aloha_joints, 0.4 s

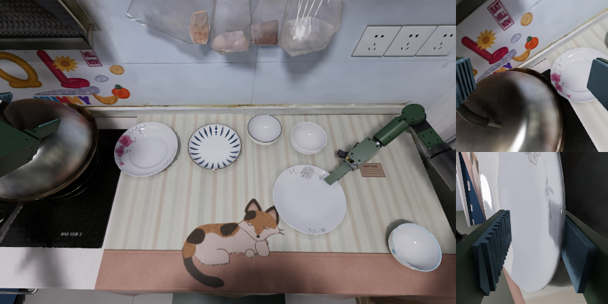R joints -26 50 28 -58 122 107 -14, 470 -317 34, -48 68 -55, 32 -45 -84, 35. L joints -13 56 -47 -124 -73 123 -39, 456 365 372, 79 -3 -61, -34 -85 -41, 86. Camera 183 -15 718, 49 2 -87, 2 -100 -1
[-0.220, 0.971, -0.826, -2.167, -1.266, 2.139, -0.673, 1.00, -0.457, 0.872, 0.489, -1.006, 2.132, 1.867, -0.248, 0.40]

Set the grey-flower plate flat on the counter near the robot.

[-0.220, 0.971, -0.826, -2.167, -1.266, 2.139, -0.673, 1.00, -0.455, 0.872, 0.487, -1.008, 2.135, 1.867, -0.245, 0.00]
